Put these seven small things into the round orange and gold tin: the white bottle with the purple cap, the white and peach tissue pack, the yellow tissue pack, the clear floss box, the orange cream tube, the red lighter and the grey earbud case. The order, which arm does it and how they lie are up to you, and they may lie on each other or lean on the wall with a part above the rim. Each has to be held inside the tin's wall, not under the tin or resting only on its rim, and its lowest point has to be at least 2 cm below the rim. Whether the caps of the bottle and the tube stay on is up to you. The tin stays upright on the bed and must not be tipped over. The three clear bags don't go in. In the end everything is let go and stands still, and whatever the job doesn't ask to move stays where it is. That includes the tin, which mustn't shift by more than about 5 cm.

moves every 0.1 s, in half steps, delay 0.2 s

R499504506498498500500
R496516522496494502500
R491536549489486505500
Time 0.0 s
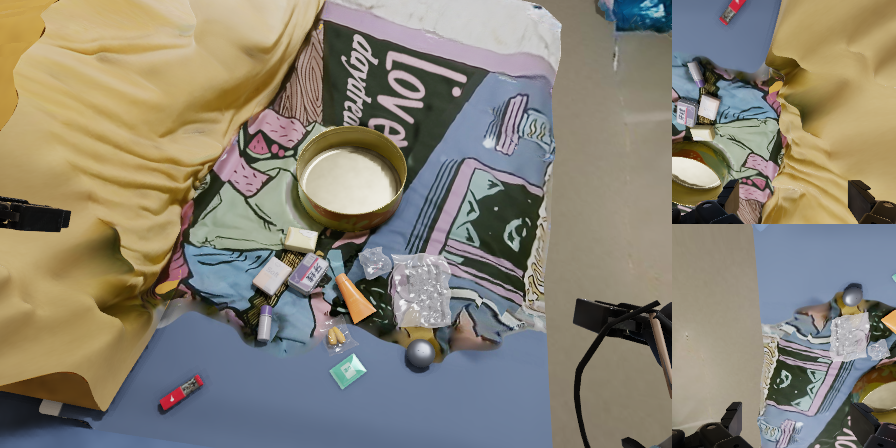C559 R580634297511587547402501520087 L402634332510588547402500520088

R479564582483476506500
R459594618477466508500
R432628652469458507500
R393662676465450504500
R407636641472460501500
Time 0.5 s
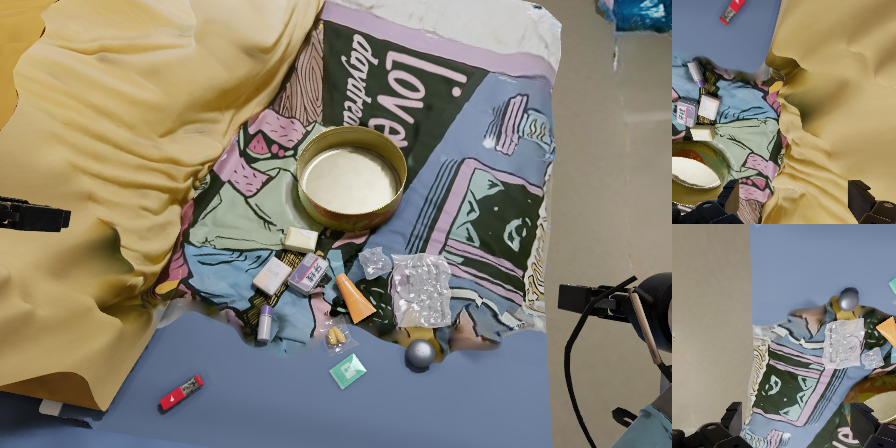C559 R577643308503591541400499509087 L402634332510588547402500520088

R370662647468456499500
R332688645466452494500
R357654614472462495500
R317682612471456491500
R361636576481468492500
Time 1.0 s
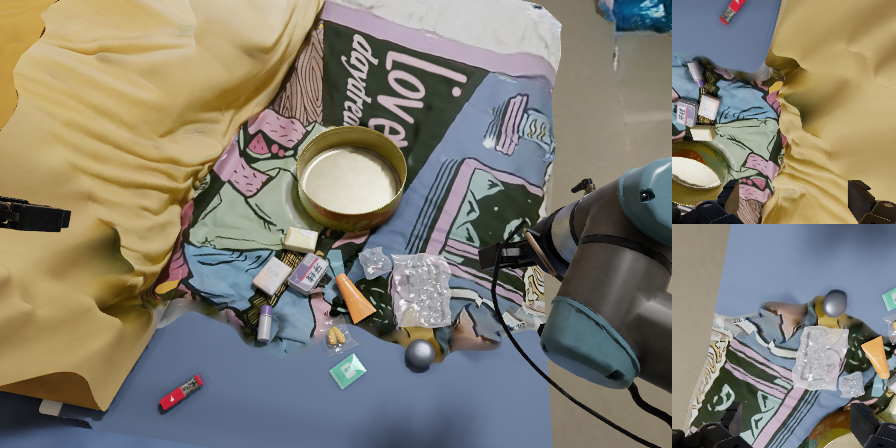C559 R559667331495597524401498485087 L402634332510588547402500520088

R324664572477462490500
R295688559477458486500
R331654543481466488500
R312668529481464486500
R316664513484466484500
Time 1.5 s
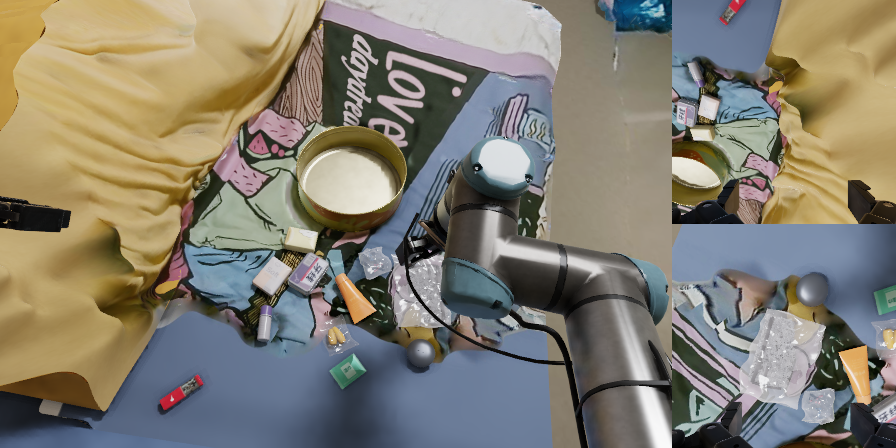C559 R533692342496599511406500466087 L402634332510588547402500520088

R327656502486468484500
R358628495487474487500
R402588494493482491500
R442552496494490495500
R470526499498494498500
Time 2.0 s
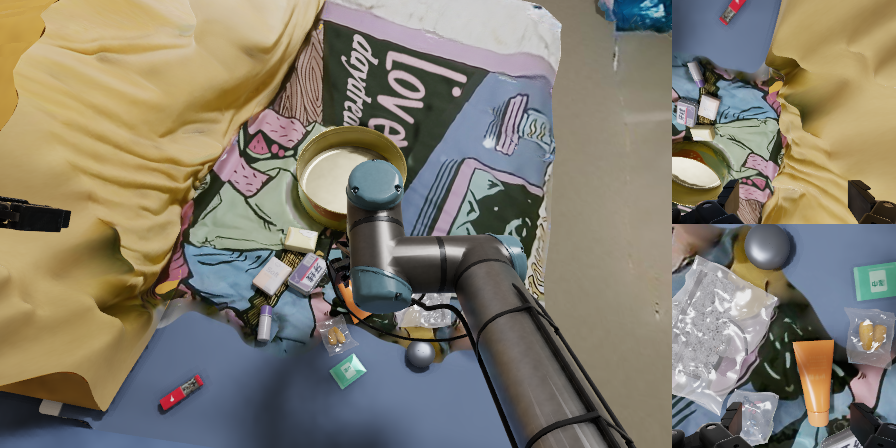C559 R509714343502600503413504451087 L402634332510588547402500520088

R486512501
R494506501
R496502502
hold
hold
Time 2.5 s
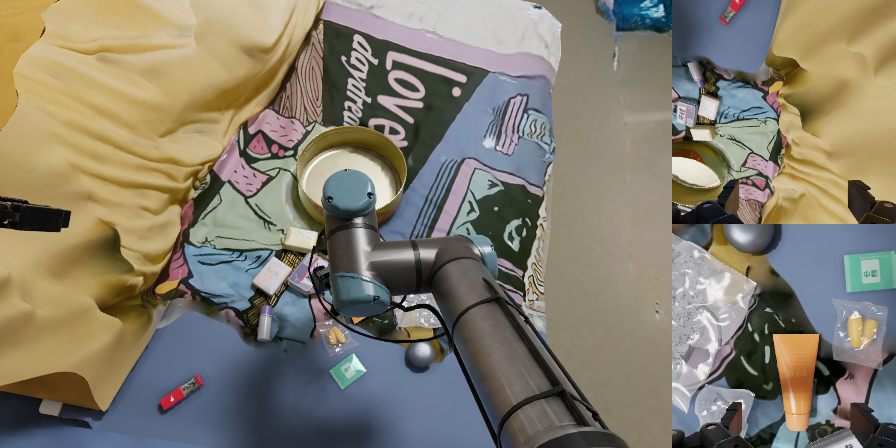C559 R505718343503600502414504449087 L402634332510588547402500520088

hold
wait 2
R500510500500500500466
R500518500500500500466
R500526500500500500466
R500532498
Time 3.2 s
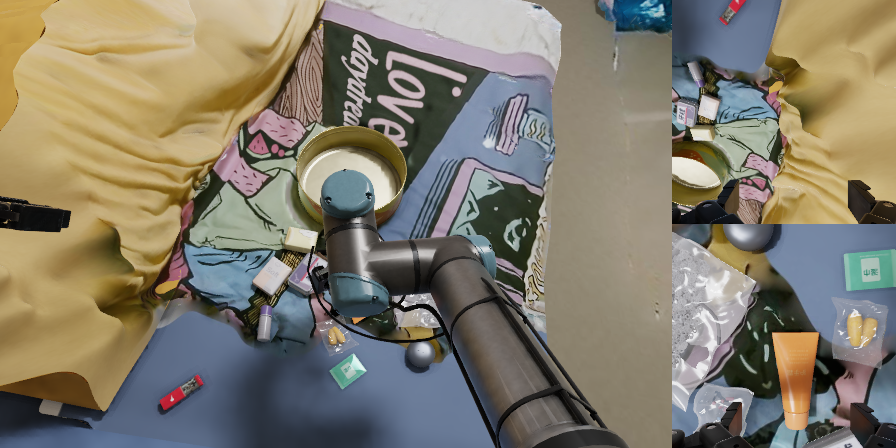C559 R505718344503600502414504449087 L402634332510588547402500520088

R500534496498500500481
R500532496
R500528496
R500526496
R500524496
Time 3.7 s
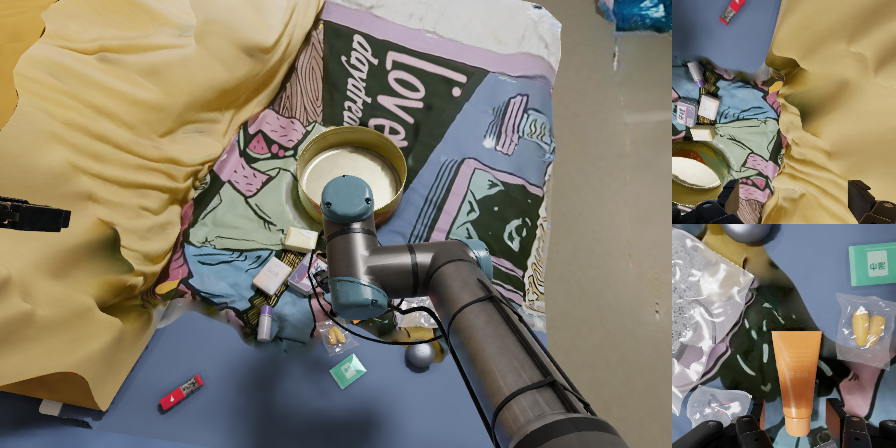C559 R505722344503600502414504449053 L402634332510588547402500520088

R500522496
R498522496
R498520496
R498518496
R500518496
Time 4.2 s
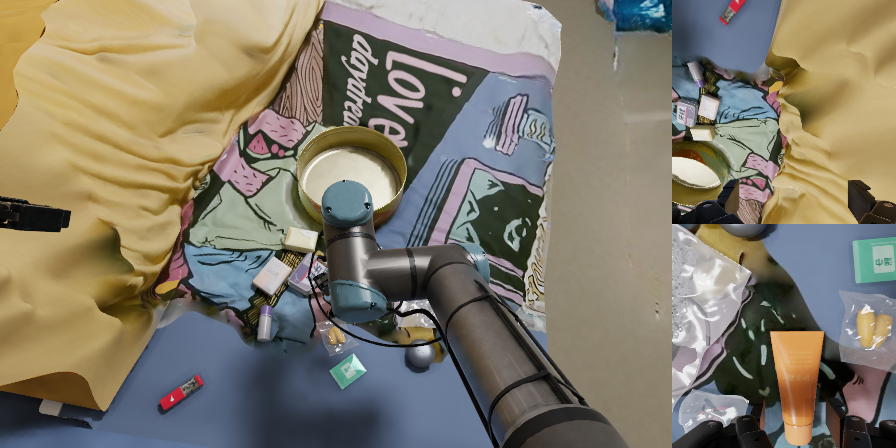C559 R505725344503600502414504449053 L402634332510588547402500520088

R500516496
R500514496
R500512496
R500512496
R500512496
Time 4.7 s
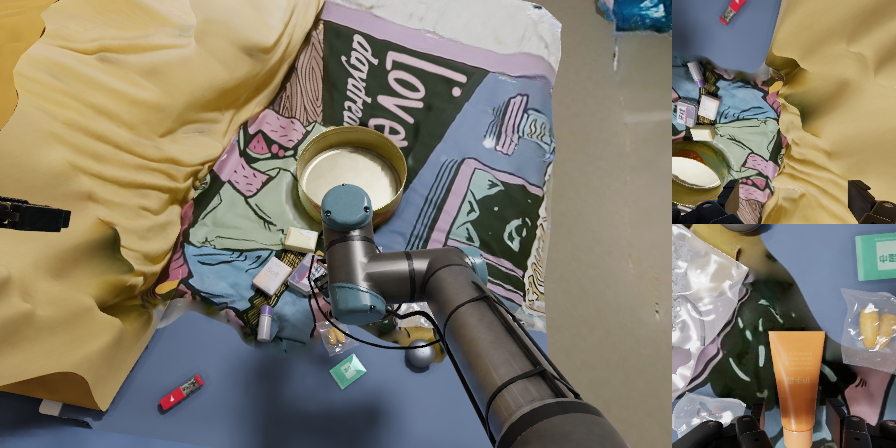C559 R505727343503600502414504449053 L402634332510588547402500520088

R500512496
R500512496
R500512496
R500512496
R500512496
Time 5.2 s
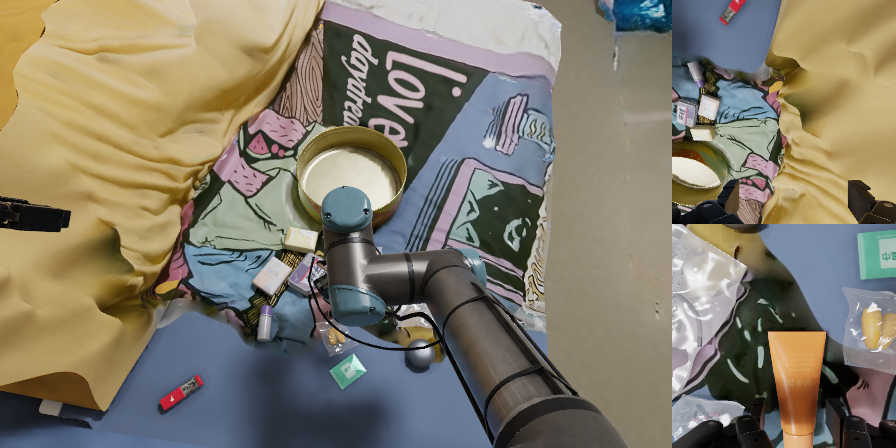C559 R505729343503600502414504449053 L402634332510588547402500520088

R500510496
R500510496
R500508496
R500506496
R500506496
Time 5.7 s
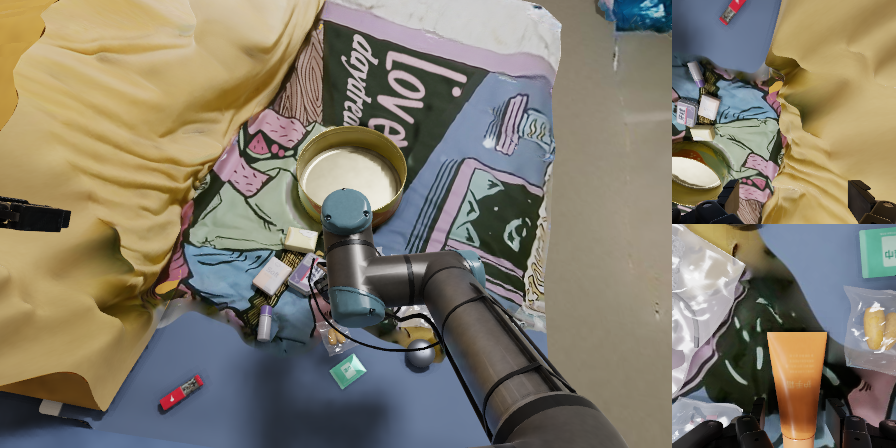C559 R505730343503600502414504449053 L402634332510588547402500520088

R500504496
R500504498
hold
hold
hold
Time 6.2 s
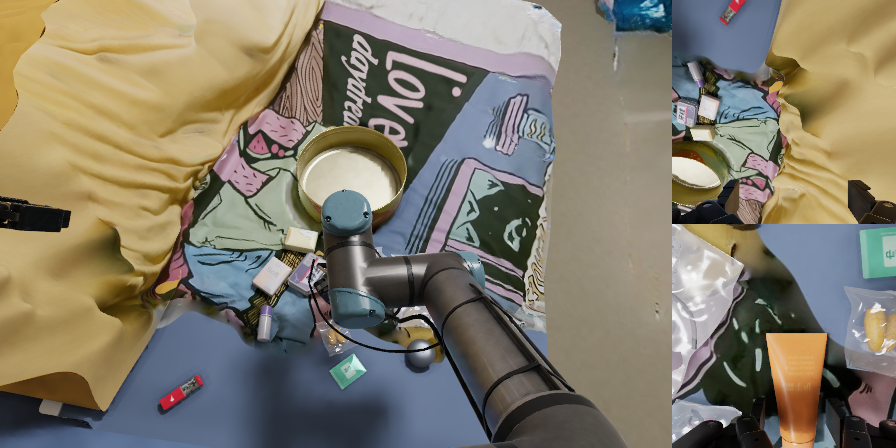C559 R505730343503600502414504449053 L402634332510588547402500520088

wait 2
R500498500500500500460
R500498500500500500460
R500498500500500500460
hold
R500498500500500500461
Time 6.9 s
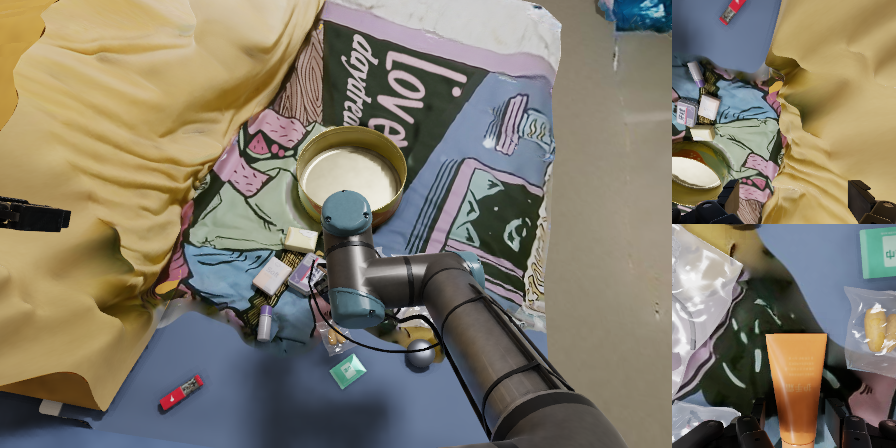C559 R505731343503600501414504449038 L402634332510588547402500520088

R500496500500500500464
R502460518500500500464
R504424535502500500464
R508402573502496500490
R513392604502494502490
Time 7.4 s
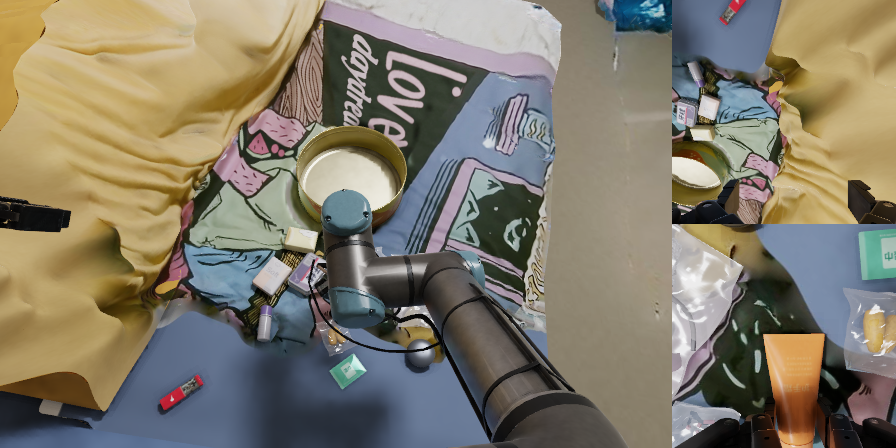C559 R505729344504600501414504449036 L402634332510588547402500520088

R516392630502490502490
R519396645500488504490
R520400651500488504490
R516424616500490502490
R516424618500490502490
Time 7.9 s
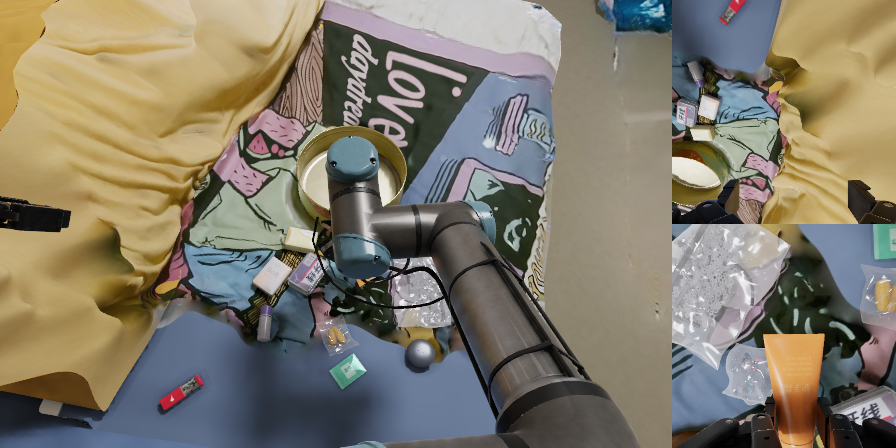C559 R507712361502600502416503446036 L402634332510588547402500520088

R515424622500490502490
R518416635502490502490
R519408647502488504490
R520404653502488504490
R520402655500488504490
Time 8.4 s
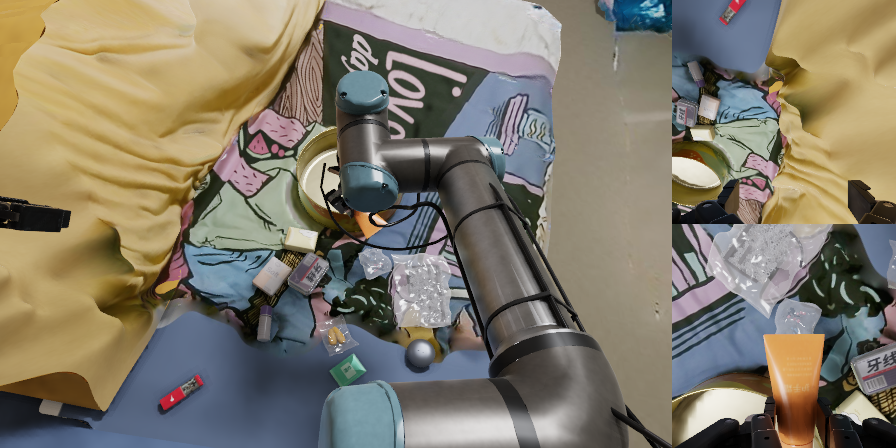C559 R509700380501600502419502441036 L402634332510588547402500520088

R522402655500488504490
R516428618500490502490
R512452580500494502490
R507476545
R504490523
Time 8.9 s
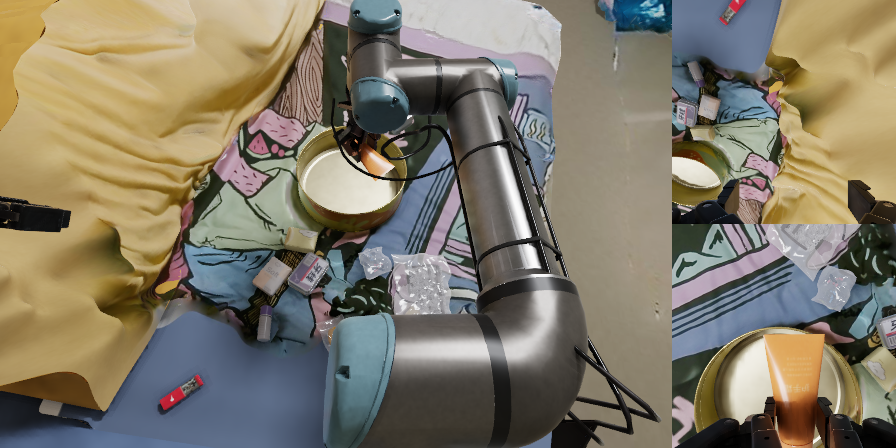C559 R512686402499600503423501437036 L402634332510588547402500520088

R503498510
R501502506
R500502502
hold
hold
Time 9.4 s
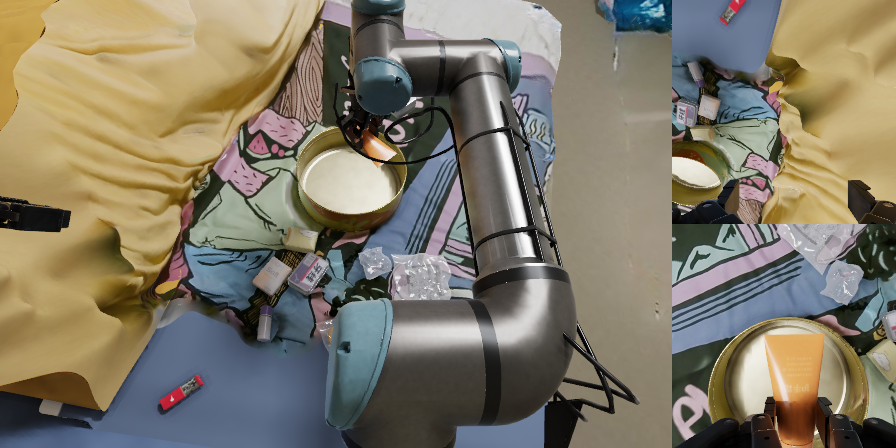C559 R512684404499600503423501436036 L402634332510588547402500520088

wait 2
R500522502
R501576508500496500490
R501646514500494502490
R501718512500490502490
R502762502502488502490
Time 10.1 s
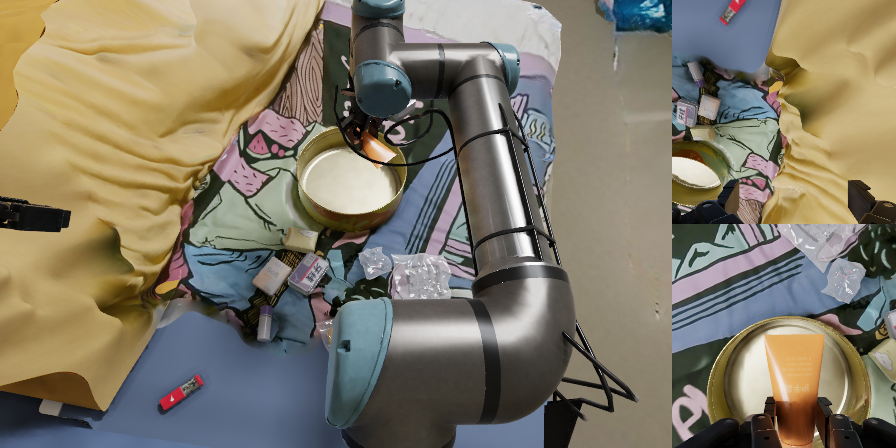C559 R512689405499600503424501436036 L402634332510588547402500520088

R502714496502490502490
R502702484502490502490
R502658482500494502490
R502612484
R501572488
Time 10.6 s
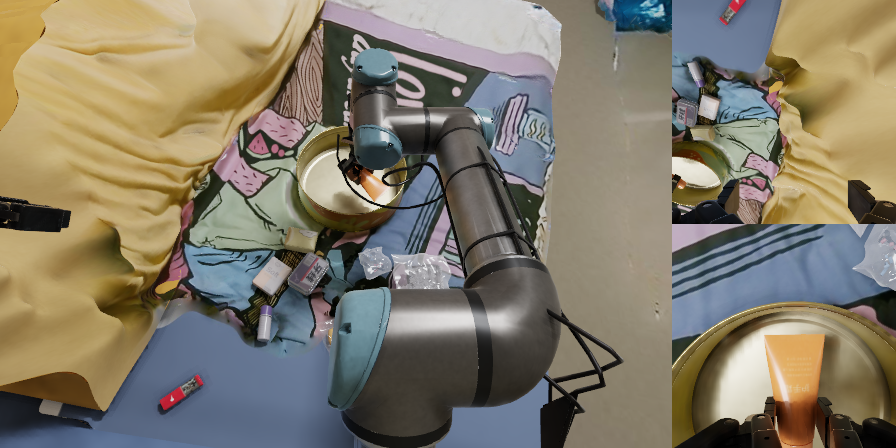C559 R513722405498600503427500432036 L402634332510588547402500520088

R501538492
R500520496
R500510498
R500504500
hold
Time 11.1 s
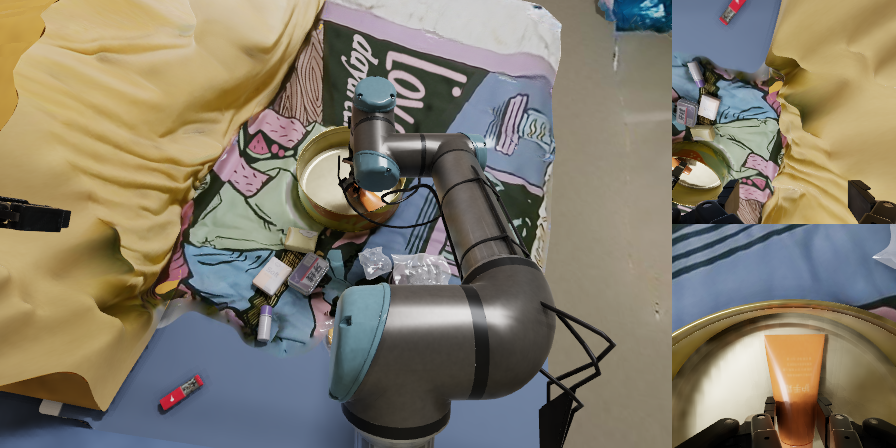C559 R513731404497600503428500431036 L402634332510588547402500520088

hold
hold
R500498500500500500540
R500498500500500500540
R500498500500500500540
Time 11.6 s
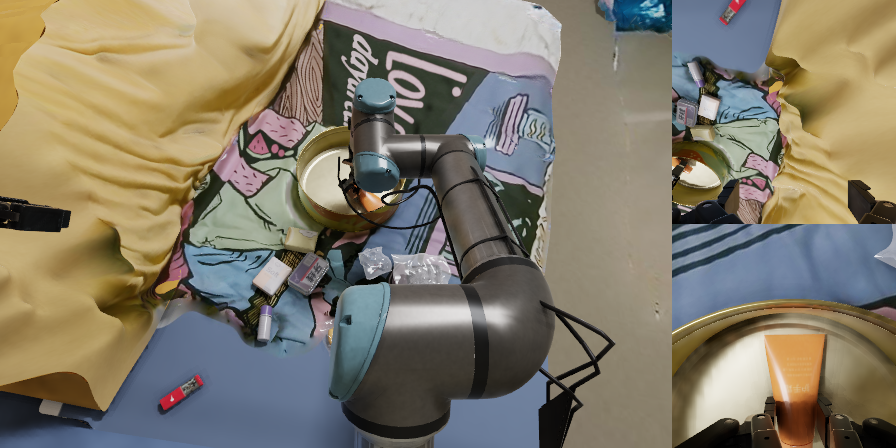C559 R513731404497600503428500431036 L402634332510588547402500520088

R500496500500500500540
R500452500500500500539
R500406500502500500525
R510384463500516496511
R522374428501532494508
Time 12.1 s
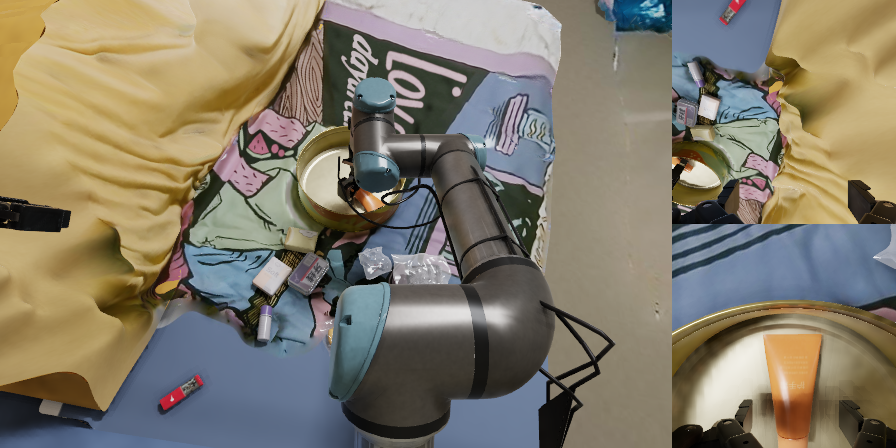C559 R513729403497600502428499431075 L402634332510588547402500520088

R521406430499530494500
R516440439499524494500
R510468463498514496500
R506484479500508498500
R503492490
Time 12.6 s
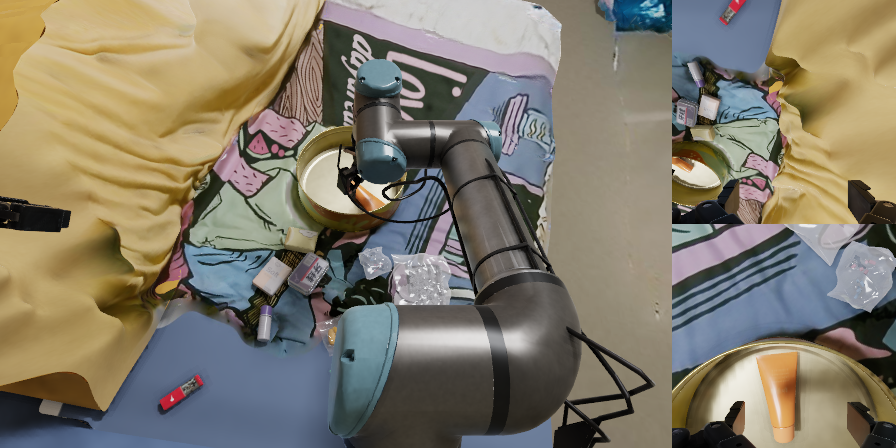C559 R515714396500600502420501440083 L402634332510588547402500520088

R501496494
hold
hold
hold
hold
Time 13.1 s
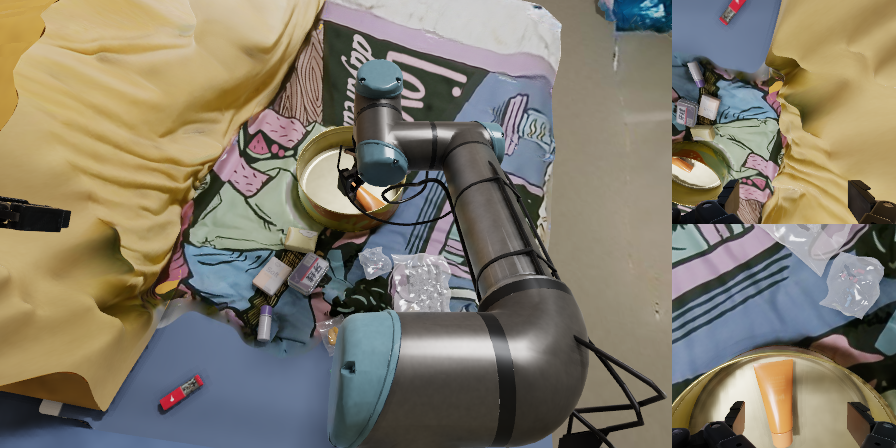C559 R515713394500600503419502442083 L402634332510588547402500520088

hold
R504500496
R514496479
R529492453498502500500
R547488418
R563486382498506498500
R574488347500506498500
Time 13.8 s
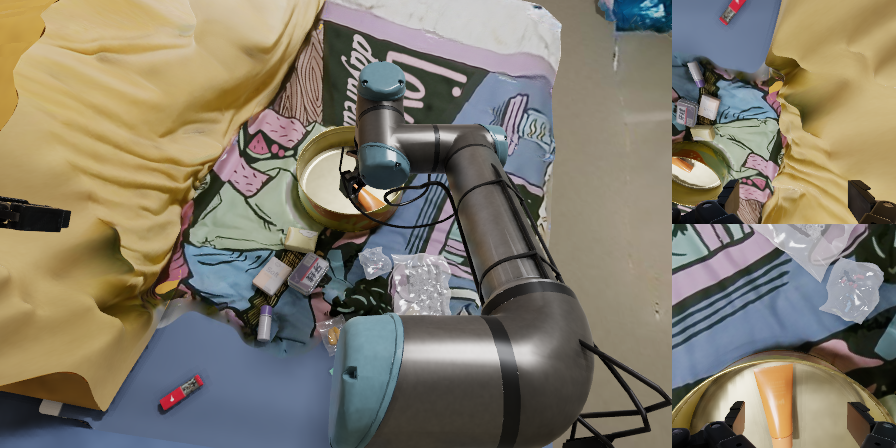C559 R517713391500600502419502442083 L402634332510588547402500520088

R582492312500508498500
R583500283500508498500
R580510259500510498500
R571520244498510498500
R551520300498508498500
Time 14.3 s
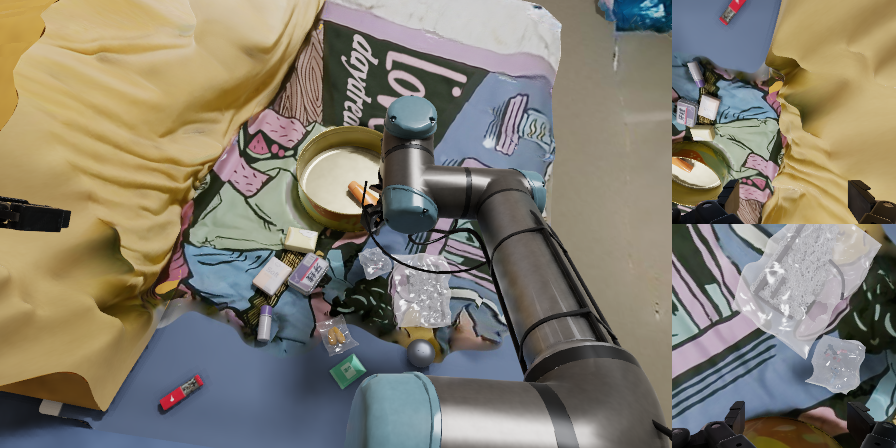C559 R529711365501600502417502445083 L402634332510588547402500520088

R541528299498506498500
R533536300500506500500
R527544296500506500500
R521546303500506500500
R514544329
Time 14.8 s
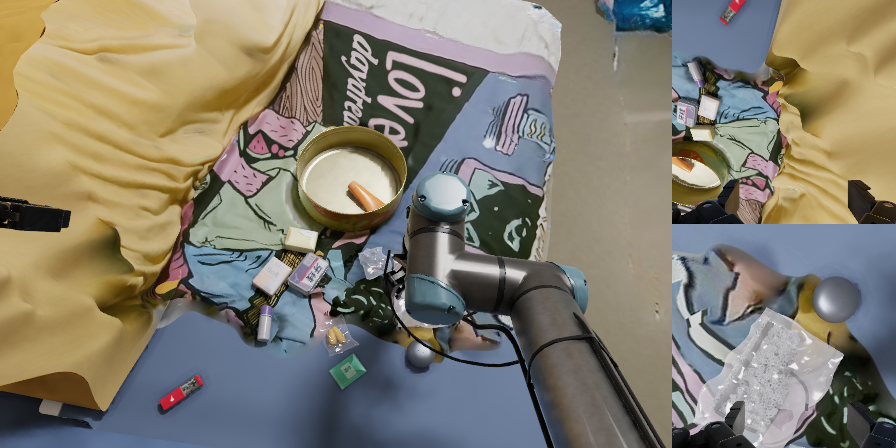C559 R536715333502600502414503448083 L402634332510588547402500520088

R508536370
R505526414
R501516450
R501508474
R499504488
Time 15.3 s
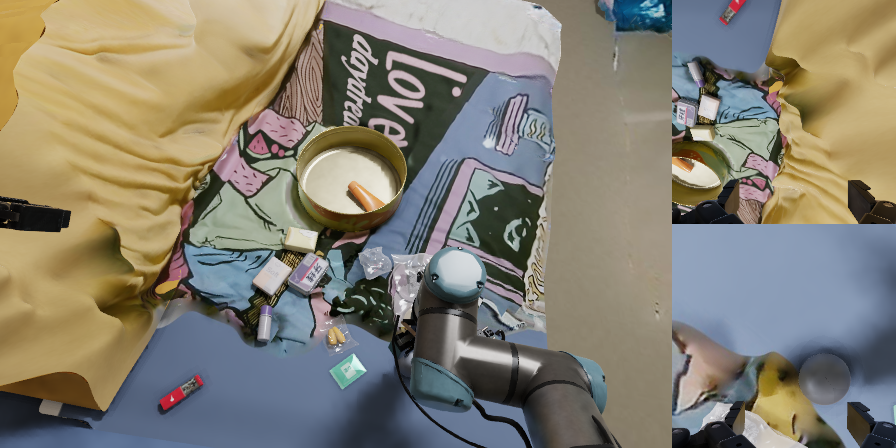C559 R538720312502600502413503450083 L402634332510588547402500520088

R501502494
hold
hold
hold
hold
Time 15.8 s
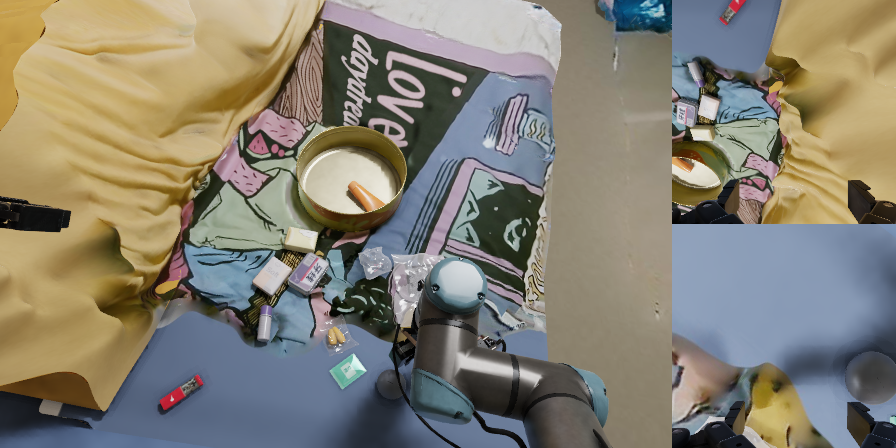C559 R538721310502600502413503450083 L402634332510588547402500520088

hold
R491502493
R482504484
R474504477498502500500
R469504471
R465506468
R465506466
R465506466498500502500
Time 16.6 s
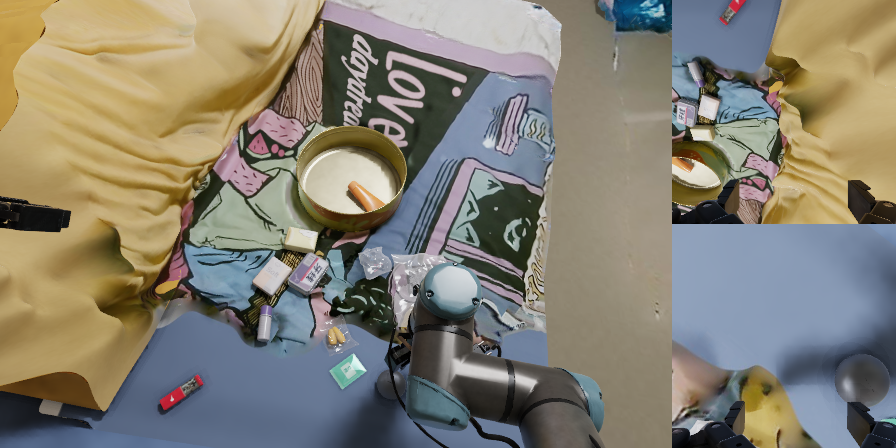C559 R535721308502600501413503450083 L402634332510588547402500520088

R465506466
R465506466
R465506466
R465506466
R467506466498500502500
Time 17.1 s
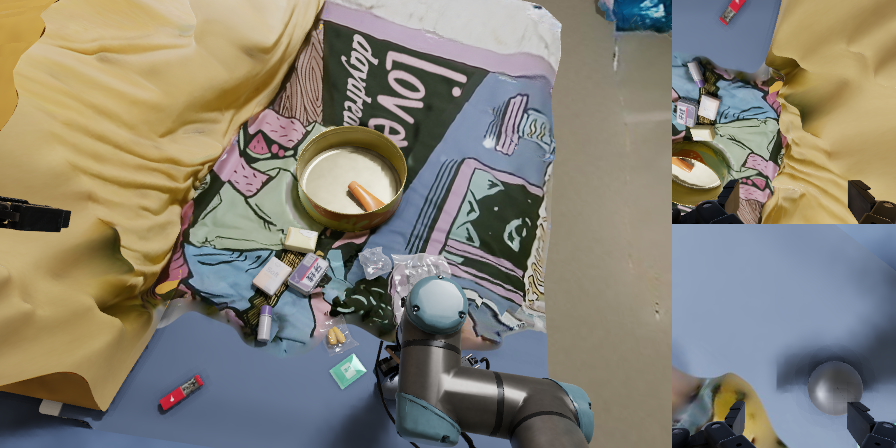C559 R530722303502600500413502450083 L402634332510588547402500520088

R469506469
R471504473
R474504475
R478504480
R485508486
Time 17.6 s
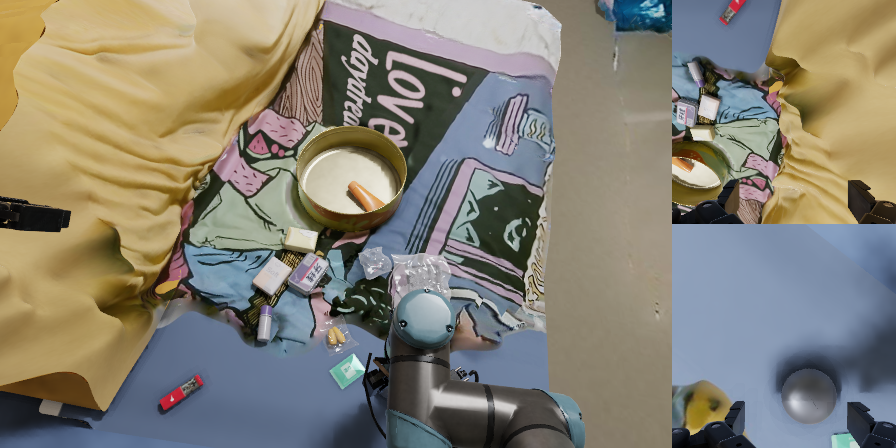C559 R526723298501600500413501450083 L402634332510588547402500520088

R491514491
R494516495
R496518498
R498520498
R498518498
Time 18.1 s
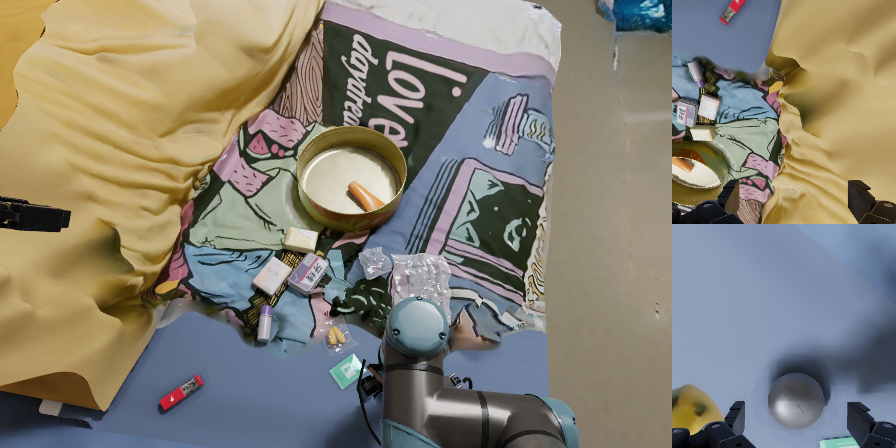C559 R524724297501600500413501450083 L402634332510588547402500520088

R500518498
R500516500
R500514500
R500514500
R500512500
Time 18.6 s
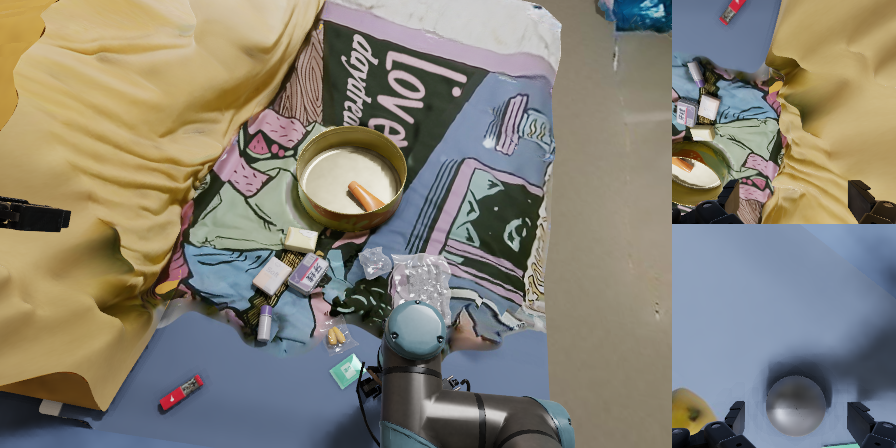C559 R524727296501600500413501450083 L402634332510588547402500520088

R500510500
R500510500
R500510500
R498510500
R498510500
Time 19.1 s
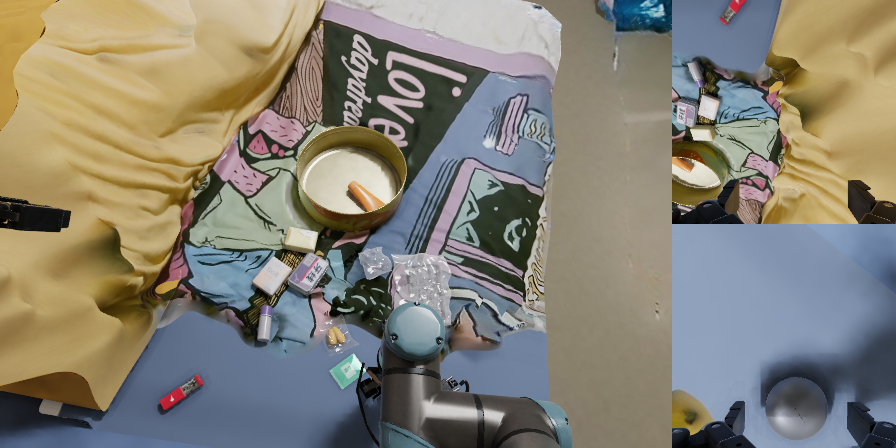C559 R524728296501600500413501450083 L402634332510588547402500520088

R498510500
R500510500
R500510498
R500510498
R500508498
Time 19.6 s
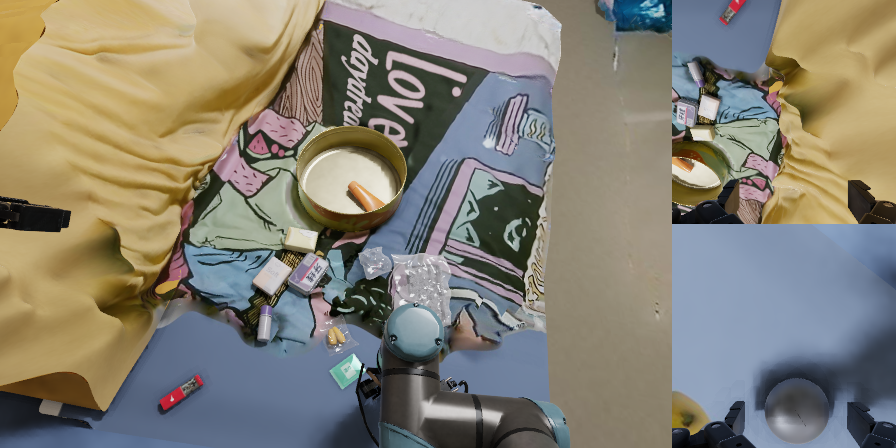C559 R524730296501600500413501450083 L402634332510588547402500520088

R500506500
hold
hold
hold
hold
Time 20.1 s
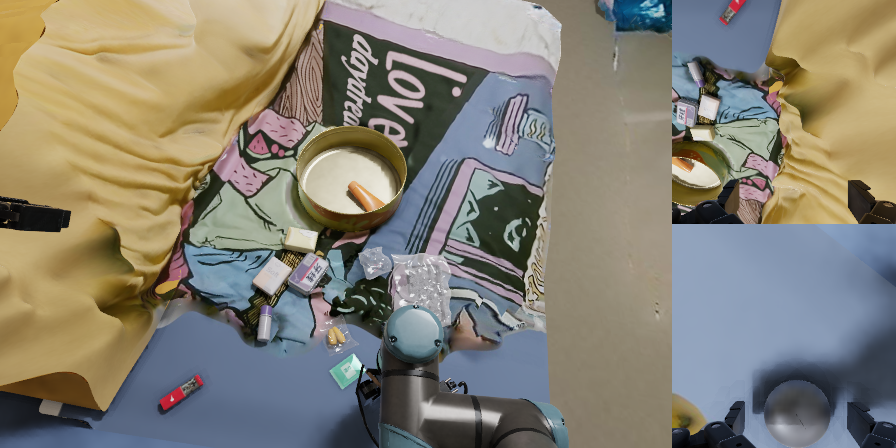C559 R524731296501600500413501450083 L402634332510588547402500520088

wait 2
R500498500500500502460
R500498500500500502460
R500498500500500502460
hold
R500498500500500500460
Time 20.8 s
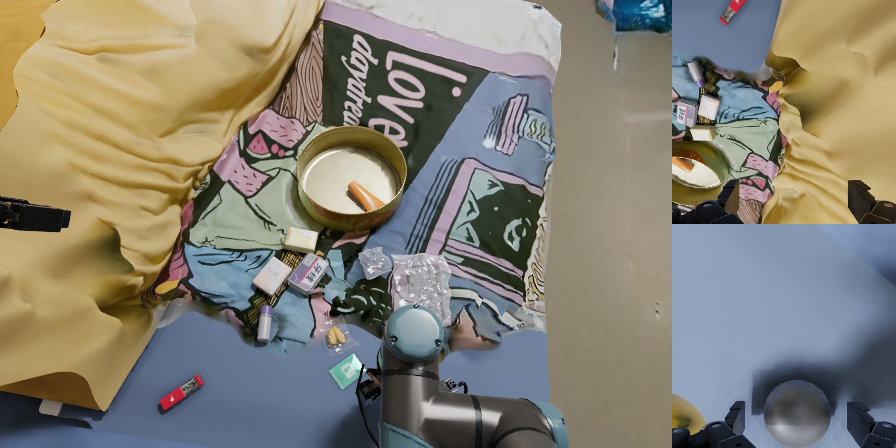C559 R524731296500600499413500450069 L402634332510588547402500520088

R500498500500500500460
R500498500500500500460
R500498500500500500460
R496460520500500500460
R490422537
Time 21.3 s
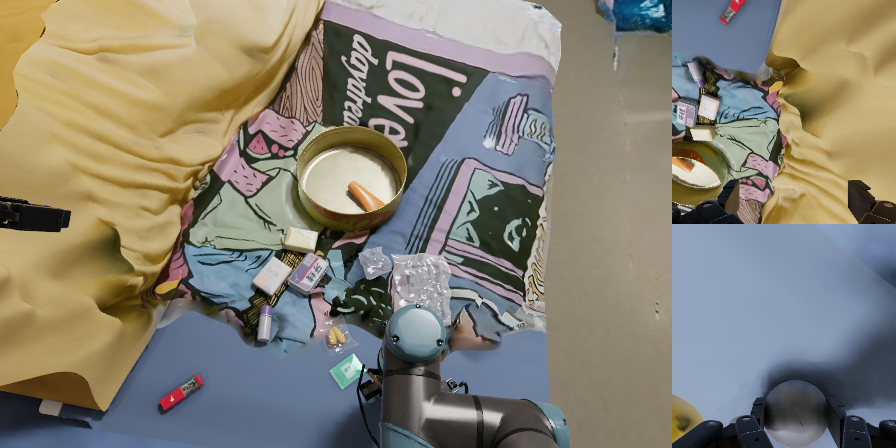C559 R524731296500600499413500450053 L402634332510588547402500520088

R482398577502512498490
R473386606500524498490
R468384629500534498490
R475412606500530500490
R472414614500532500490
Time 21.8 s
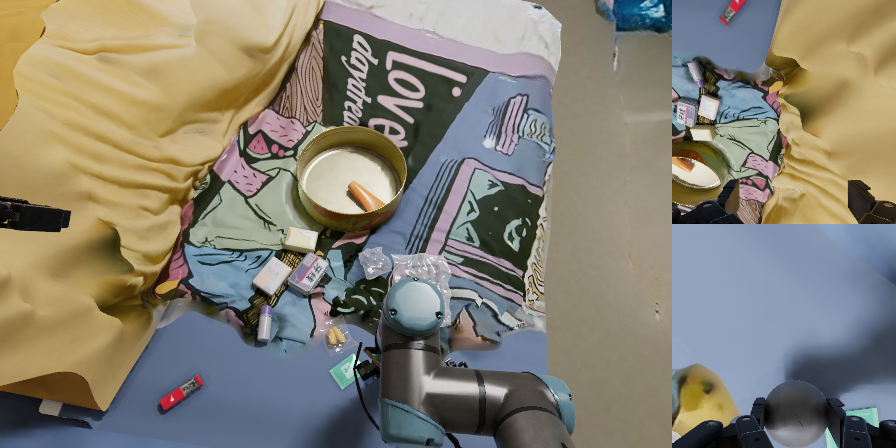C559 R522718306500600500410500456053 L402634332510588547402500520088

R471412620500534500490
R468404635500538500490
R464396647500542500490
R472420616500534500490
R470418617500534500490
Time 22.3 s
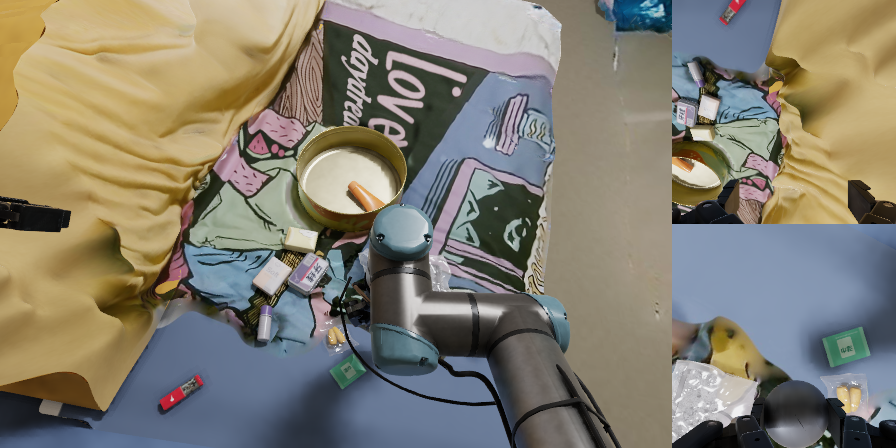C559 R517704325500600500404500473053 L402634332510588547402500520088

R469416621500536500490
R466406635500540500490
R462398647500542500490
R470420615500534500490
R470418617500534500490
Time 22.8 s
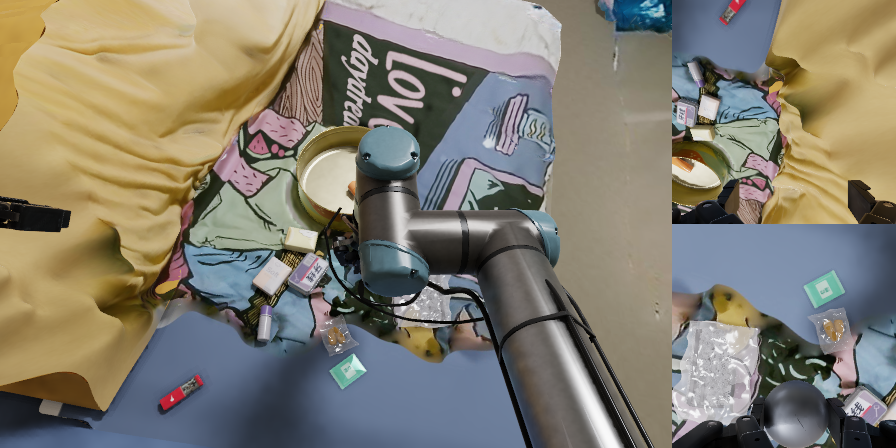C559 R513690344500600500400500492053 L402634332510588547402500520088

R469416621500536500490
R466406635500540500490
R472426610500532500490
R480448576500522500490
R487472543500512500490
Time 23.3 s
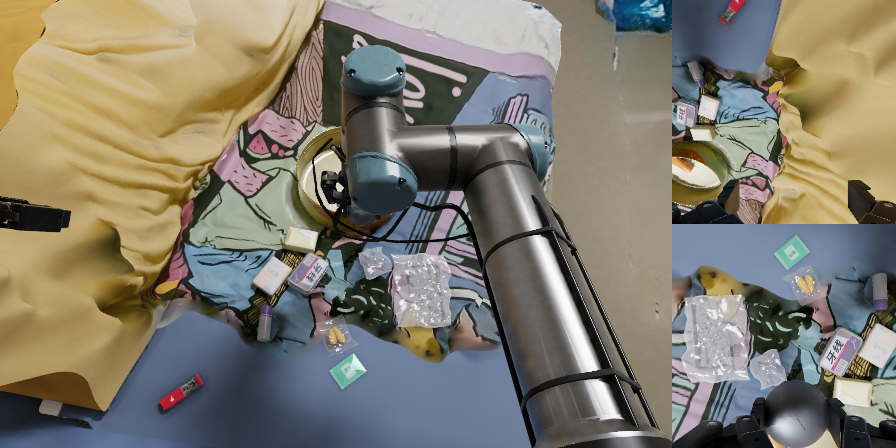C559 R508677363500600500401500511053 L402634332510588547402500520088

R494488521
R497496510
R497500506
R498502504
hold
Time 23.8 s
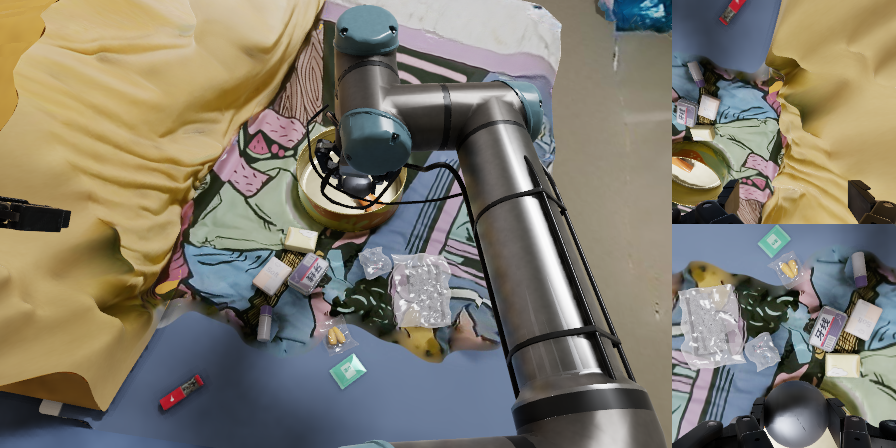C559 R507673368500600500401500516053 L402634332510588547402500520088

hold
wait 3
R498522516500504500490
R490582561500516500490
R478666616498532500490
R467754661498548500490
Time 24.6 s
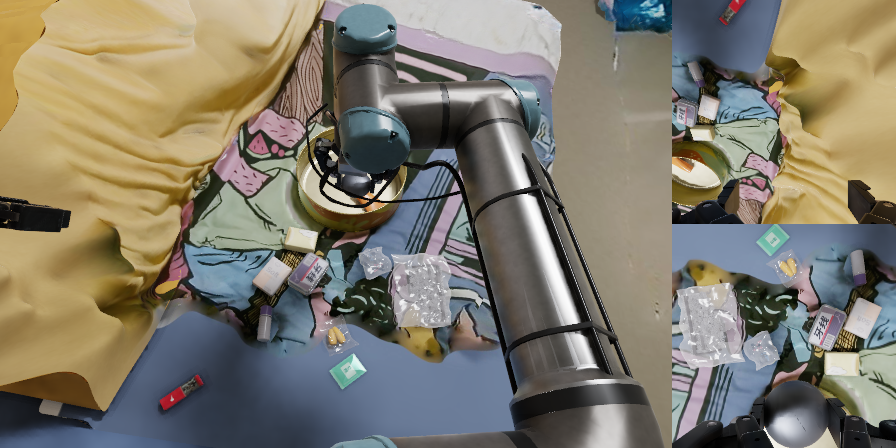C559 R507675369500600500402500517053 L402634332510588547402500520088

R471722640500542500490
R465764641500548500490
R476698598500536500490
R472714592500538500490
R478686572500532500490
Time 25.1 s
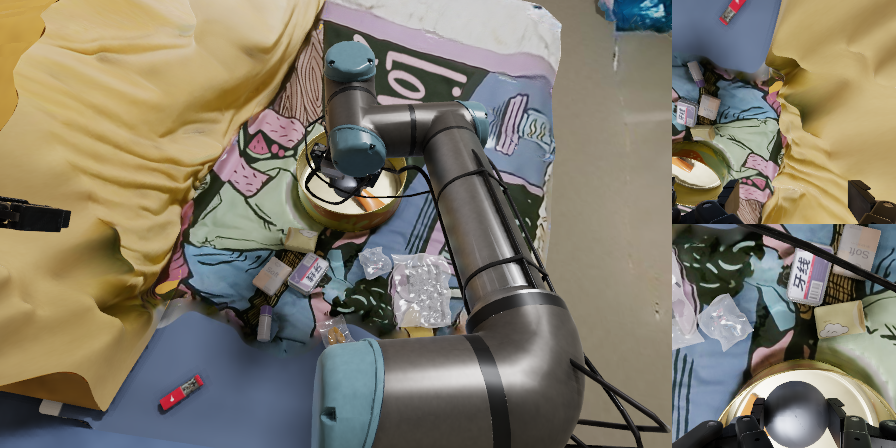C559 R502708390500600499408501538053 L402634332510588547402500520088

R482638552500524500490
R488592533500514500490
R494550517500508500490
R497524510
R499510506
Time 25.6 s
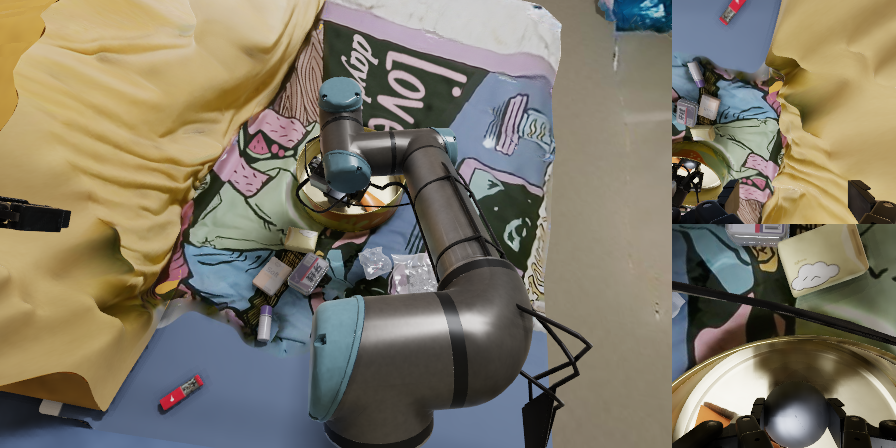C559 R500730398500600499413501550053 L402634332510588547402500520088

R500504504
hold
hold
hold
hold
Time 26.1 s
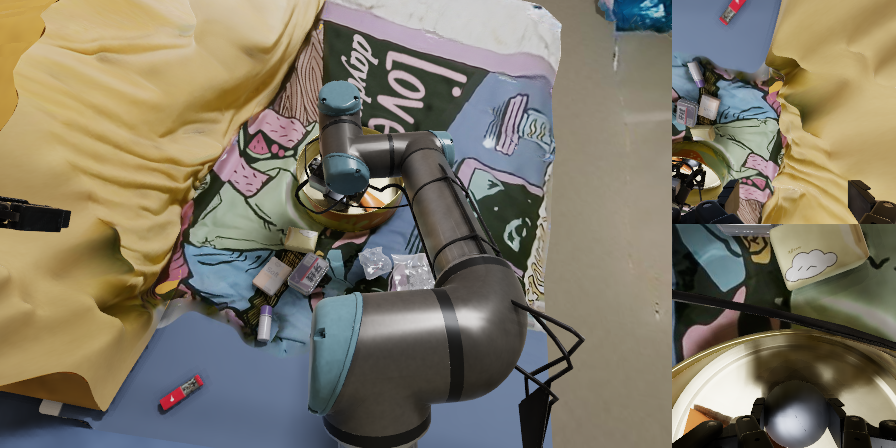C559 R499732399500600499414501551053 L402634332510588547402500520088

R500498498500500500515
R500498498500500500515
R500498498500500500515
R500498498500500500515
R500450498500500500512
R500404498
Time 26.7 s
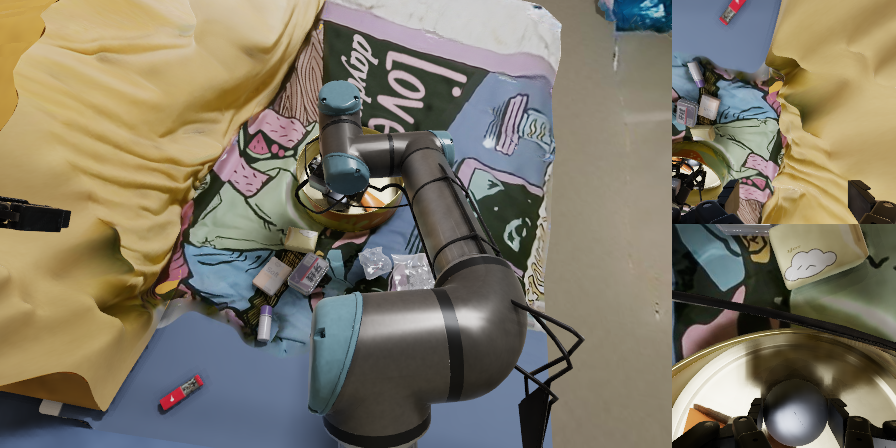C559 R499731399500600499414501551069 L402634332510588547402500520088

R500360500502498498500
R500330502506496497500
R527336475508494497500
R554350447511492495500
R579368422513492495500
